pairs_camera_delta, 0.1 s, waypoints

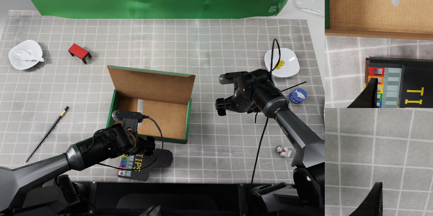R 238 8 795, 7 32 94, 99 -10 -4, 82. L -85 116 759, 8 20 98, 99 10 -10, 78. Camera 856, -2 -34 -94

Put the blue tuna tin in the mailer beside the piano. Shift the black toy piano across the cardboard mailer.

R: position x=+23 y=-14 z=+2 rotation rx=-0.4 ry=-2.3 rz=-2.7 grip=+1 | L: position x=+7 y=+20 z=-14 rotation rx=+4.5 ry=-1.3 rz=-0.2 grip=-1
